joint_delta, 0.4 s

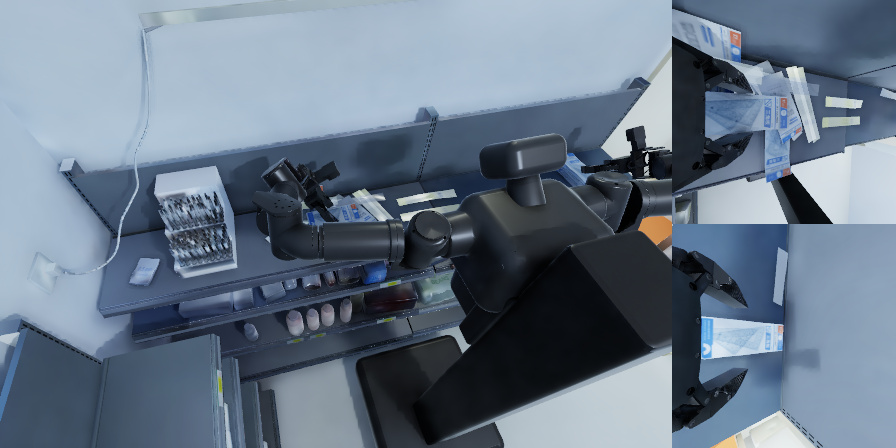R joints 108 -75 -80 -79 -80 8 30, 371 -702 84, 70 4 -72, 6 -100 0, 103. L joints 76 101 58 -95 34 2 -64, 396 337 54, -4 -51 -86, -100 1 4, 76. Camera -367 512 1027, 59 -14 -80, -23 -97 0

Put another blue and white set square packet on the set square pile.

R501648417339517577503499 L428450539431493579421486
